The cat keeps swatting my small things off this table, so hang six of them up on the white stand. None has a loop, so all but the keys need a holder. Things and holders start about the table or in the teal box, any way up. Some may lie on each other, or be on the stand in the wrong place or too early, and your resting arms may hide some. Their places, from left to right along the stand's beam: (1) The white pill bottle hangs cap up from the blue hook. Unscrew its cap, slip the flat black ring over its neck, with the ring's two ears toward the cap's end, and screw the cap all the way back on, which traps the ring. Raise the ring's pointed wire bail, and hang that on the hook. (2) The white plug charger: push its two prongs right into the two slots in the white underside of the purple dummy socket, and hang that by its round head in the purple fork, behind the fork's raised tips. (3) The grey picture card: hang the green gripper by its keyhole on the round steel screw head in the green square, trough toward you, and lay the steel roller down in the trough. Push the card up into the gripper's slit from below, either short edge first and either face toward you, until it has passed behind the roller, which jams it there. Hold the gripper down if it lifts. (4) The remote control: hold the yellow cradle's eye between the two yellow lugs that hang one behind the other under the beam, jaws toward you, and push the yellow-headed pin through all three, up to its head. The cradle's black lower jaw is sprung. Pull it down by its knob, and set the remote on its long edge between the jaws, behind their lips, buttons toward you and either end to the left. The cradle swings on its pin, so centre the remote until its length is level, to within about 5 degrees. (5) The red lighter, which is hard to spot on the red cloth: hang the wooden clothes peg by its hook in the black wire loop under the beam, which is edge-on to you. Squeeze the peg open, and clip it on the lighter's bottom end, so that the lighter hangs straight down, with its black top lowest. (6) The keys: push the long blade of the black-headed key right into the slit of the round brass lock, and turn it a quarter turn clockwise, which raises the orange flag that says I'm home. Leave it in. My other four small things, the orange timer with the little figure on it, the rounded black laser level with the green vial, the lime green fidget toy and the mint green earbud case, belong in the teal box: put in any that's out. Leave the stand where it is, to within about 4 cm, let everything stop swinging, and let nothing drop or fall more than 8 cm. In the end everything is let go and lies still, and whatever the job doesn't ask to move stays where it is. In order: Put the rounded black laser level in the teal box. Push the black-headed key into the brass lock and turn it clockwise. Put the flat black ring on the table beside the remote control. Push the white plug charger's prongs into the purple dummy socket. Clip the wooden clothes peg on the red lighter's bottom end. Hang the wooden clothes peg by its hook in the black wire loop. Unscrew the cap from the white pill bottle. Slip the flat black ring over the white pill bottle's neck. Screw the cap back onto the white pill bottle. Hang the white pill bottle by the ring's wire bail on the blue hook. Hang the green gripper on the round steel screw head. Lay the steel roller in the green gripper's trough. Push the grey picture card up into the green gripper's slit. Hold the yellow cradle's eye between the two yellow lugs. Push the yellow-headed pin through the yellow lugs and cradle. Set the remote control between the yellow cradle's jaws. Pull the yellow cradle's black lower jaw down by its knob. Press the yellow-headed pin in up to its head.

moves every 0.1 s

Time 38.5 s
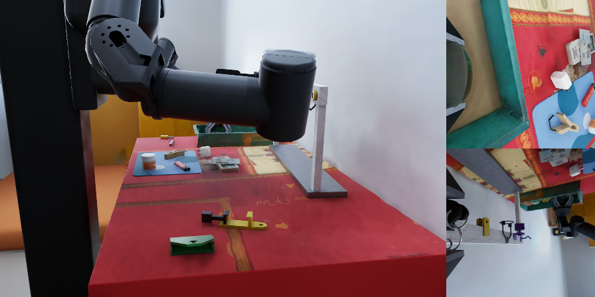C514 R533520466516515598510401514057e461504406 L494580608490569428401498512063e438502625

R498497505501496495490
R498496506500496495490
R497497506500496495490
R497497506501496495490
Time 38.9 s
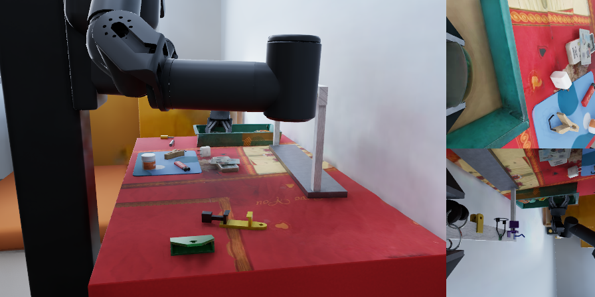C514 R532519468512513598503401513057e463502405 L494580608490569428401498512063e438502625

R497496505500496495490
R498497504500497497490
R499498502 Le503496503
Re499496496 Le503496503
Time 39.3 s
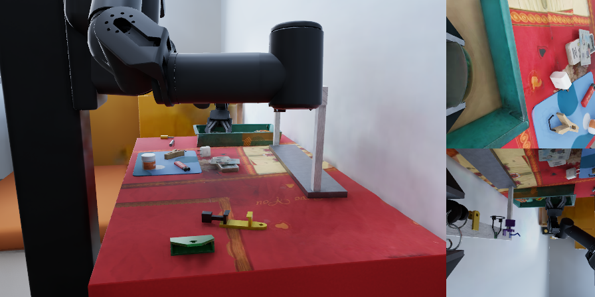C514 R532518469509513599499401513057e464501404 L494580608490569428401498512063e438501625

Re498496496
R499501501
R499502501
hold
